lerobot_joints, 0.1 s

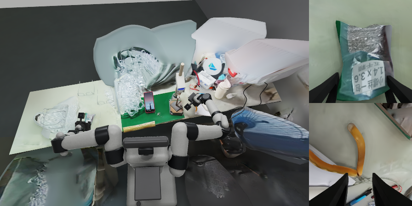R joints -29 65 -36 -89 -45 -27 -49, 477 -368 59, 26 1 -97, 73 66 21, 33. L joints -30 84 -73 -84 76 -12 -10, 344 491 17, 65 -6 -76, -9 -100 -1, 59. Camera -188 -24 1273, 48 -2 -88, -4 -100 0
{"right_j1.pos": -29.3, "right_j2.pos": 64.6, "right_j3.pos": -35.7, "right_j4.pos": -88.6, "right_j5.pos": -44.8, "right_j6.pos": -27.3, "right_j7.pos": -49.0, "right_grip.pos": 37, "left_j1.pos": -30.0, "left_j2.pos": 84.4, "left_j3.pos": -72.6, "left_j4.pos": -84.2, "left_j5.pos": 76.2, "left_j6.pos": -11.7, "left_j7.pos": -10.0, "left_grip.pos": 65}

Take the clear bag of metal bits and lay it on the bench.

{"right_j1.pos": -28.0, "right_j2.pos": 60.6, "right_j3.pos": -34.8, "right_j4.pos": -84.8, "right_j5.pos": -47.9, "right_j6.pos": -28.1, "right_j7.pos": -48.0, "right_grip.pos": 36, "left_j1.pos": -30.0, "left_j2.pos": 84.4, "left_j3.pos": -72.6, "left_j4.pos": -84.2, "left_j5.pos": 76.2, "left_j6.pos": -11.7, "left_j7.pos": -10.0, "left_grip.pos": 81}
